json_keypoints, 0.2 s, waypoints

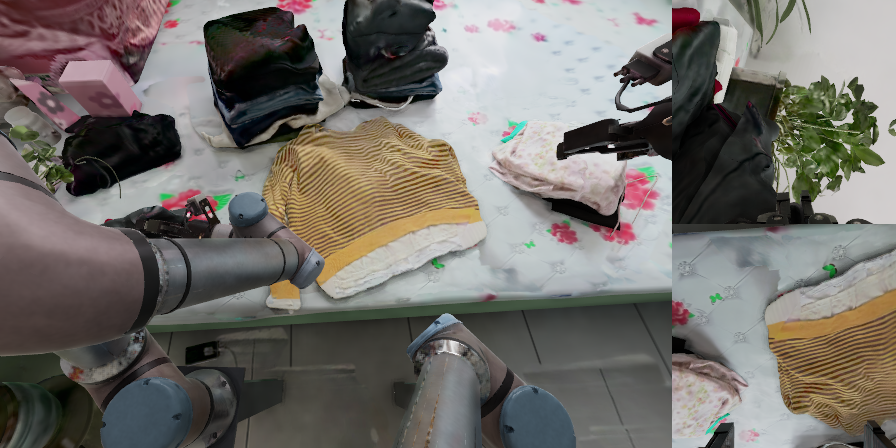R 374 -373 420, 48 1 -88, 1 100 2, 88. L 370 464 168, 14 98 10, -31 -5 95, 9. Camera 66 4 756, 47 1 -88, 2 -100 -1
{"right": {"points": [317.2, -373.8, 525.6, 373.9, -426.4, 419.2, 375.1, -318.8, 421.1]}, "left": {"points": [353.0, 345.6, 155.5, 365.6, 463.0, 181.5, 374.6, 464.5, 153.8]}}

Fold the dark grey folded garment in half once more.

{"left": {"points": [345.9, 342.5, 144.7, 359.0, 459.7, 169.2, 366.0, 461.1, 150.0]}}
